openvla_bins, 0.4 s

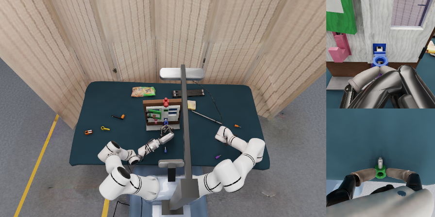R 557 316 1227, 0 66 75, 100 0 0, 17, tips 14 96 115, 4 117 149, -8 78 94, -25 82 77, -43 76 77. L 22 112 1239, -3 -62 79, 100 -5 0, 0, tips 14 98 106, 42 103 135, 34 75 79, 51 74 70, 61 80 51. Camera 1255, 0 -51 -86

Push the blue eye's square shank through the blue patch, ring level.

128 128 128 128 128 128 58 128 128 128 128 128 128 128 128 128 128 128 128 128 128 128 128 127 129 128 128 128 0 128 128 128 128 128 128 128 128 128 128 128 128 128 128 128
